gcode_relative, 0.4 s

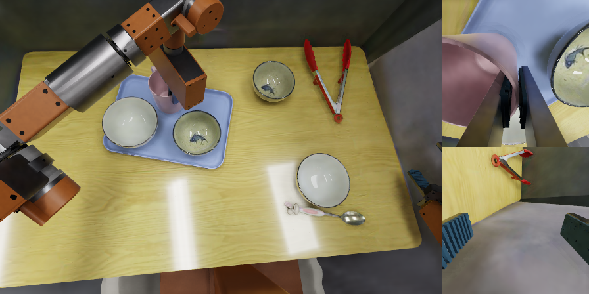R 303 -387 138, 92 0 -39, 39 0 92, 88. L 510 152 88, -5 8 -100, -87 -50 0, 6. Camera 207 105 629, 30 -9 -95, -8 -99 7

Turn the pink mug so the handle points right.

T2 G91 G1 X0.4 Y1.3 Z5.0 A0.2 B-0.2 C-1.0 S0.0
